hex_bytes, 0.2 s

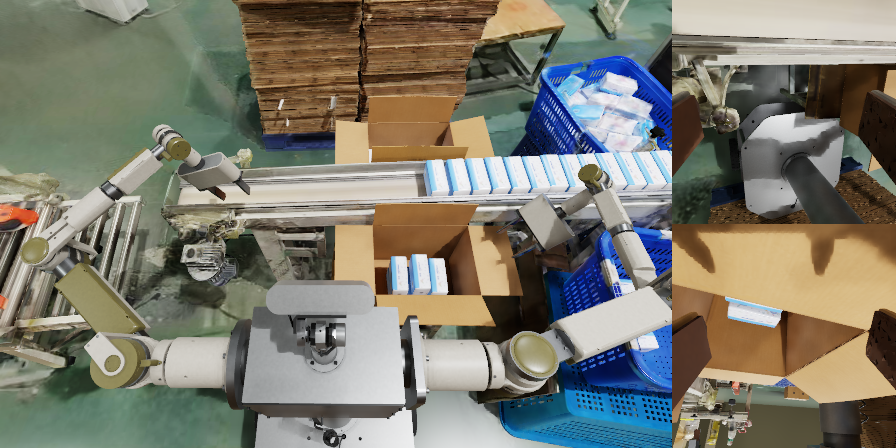R 536 1068 566, -62 77 -17, 33 6 -94, 84. L -335 945 687, 33 94 10, 94 -33 -1, 83. Camera 1091, -2 86 52, 100 2 0

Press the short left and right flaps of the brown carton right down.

A7492E7B98B079BA4E000800800800800800800005
